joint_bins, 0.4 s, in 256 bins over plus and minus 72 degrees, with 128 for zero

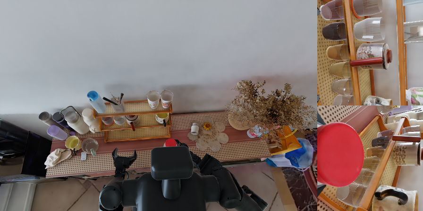R joints 33 -42 22 -143 -15 29 7, 267 -40 354, 57 70 -43, 77 -64 -1, 74. L joints 71 9 7 -148 7 2 -2, 250 237 409, 95 -12 -29, -13 -99 -2, 107. Camera 6 55 1490, 44 -3 -90, -4 -100 1

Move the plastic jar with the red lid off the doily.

114 135 144 130 135 137 130 151 128 128 128 128 128 128 128 255
